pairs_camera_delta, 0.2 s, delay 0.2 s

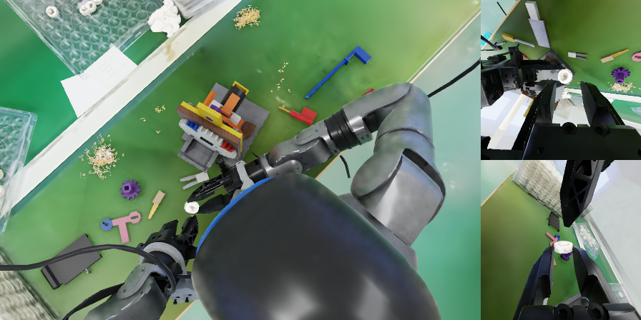R -74 75 638, -88 45 14, -45 -72 -53, 23. L -92 102 607, 18 -42 89, -91 28 31, 32. Camera 765, 0 -19 -98

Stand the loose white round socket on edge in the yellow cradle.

R: position x=+0 y=+0 z=+0 grip=-23 | L: position x=+4 y=-1 z=-2 rotation rx=+0.2 ry=+1.4 rz=-0.4
